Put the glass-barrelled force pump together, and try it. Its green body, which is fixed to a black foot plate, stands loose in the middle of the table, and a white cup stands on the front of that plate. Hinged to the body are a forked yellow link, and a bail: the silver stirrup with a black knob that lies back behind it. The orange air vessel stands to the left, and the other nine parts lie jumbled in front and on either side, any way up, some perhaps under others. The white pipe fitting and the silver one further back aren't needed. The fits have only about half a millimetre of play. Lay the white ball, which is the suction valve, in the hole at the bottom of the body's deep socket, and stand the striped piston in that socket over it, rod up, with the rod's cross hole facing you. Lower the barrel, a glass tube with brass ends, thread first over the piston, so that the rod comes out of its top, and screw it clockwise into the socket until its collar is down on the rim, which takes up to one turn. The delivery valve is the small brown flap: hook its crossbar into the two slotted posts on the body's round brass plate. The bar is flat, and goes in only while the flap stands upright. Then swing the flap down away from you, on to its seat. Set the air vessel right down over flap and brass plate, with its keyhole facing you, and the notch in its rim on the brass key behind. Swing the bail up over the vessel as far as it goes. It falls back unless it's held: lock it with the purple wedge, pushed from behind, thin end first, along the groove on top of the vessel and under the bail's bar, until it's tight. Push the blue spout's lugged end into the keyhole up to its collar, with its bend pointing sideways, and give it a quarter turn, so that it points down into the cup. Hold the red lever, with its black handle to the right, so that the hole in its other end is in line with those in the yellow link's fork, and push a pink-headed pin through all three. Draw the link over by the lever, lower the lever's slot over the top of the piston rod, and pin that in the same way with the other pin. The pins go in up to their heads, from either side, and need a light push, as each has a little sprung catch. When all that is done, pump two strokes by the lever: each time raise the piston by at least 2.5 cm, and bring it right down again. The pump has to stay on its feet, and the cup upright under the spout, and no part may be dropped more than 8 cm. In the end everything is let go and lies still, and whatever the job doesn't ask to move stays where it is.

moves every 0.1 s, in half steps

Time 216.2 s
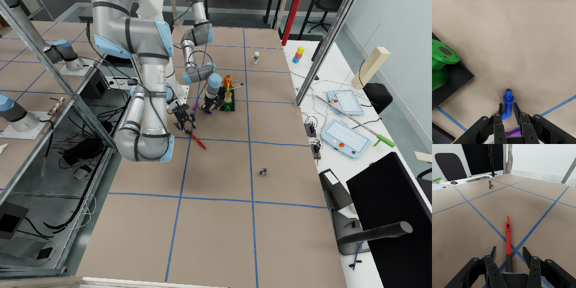C556 R458739436548571448426502433066 L480748494481597515437500422030

hold
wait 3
L503488499
L505476498
L506470496
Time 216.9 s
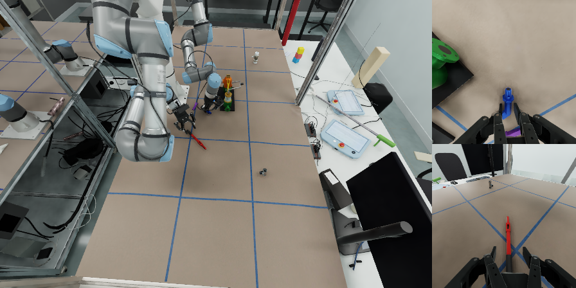C556 R458739436548571448426502433066 L479748494481597515437500422030

L508462496
L510456495
L509452493
L509448493
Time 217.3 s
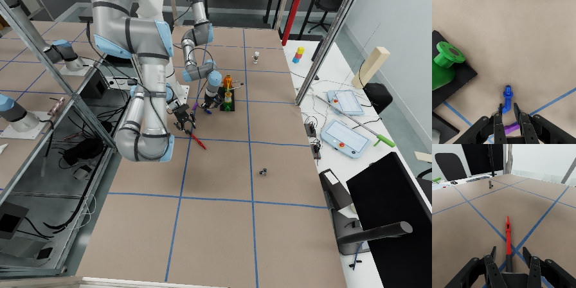C556 R458739436548571448426502433066 L480744494481597516437500422030

L507456492
L506468494
L504478495
L504486495
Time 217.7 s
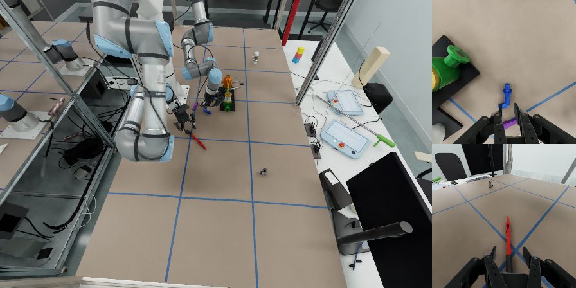C556 R458739436548571448426502433066 L480740494481597516437500422030

L503492497
L503494497
L503496497
hold
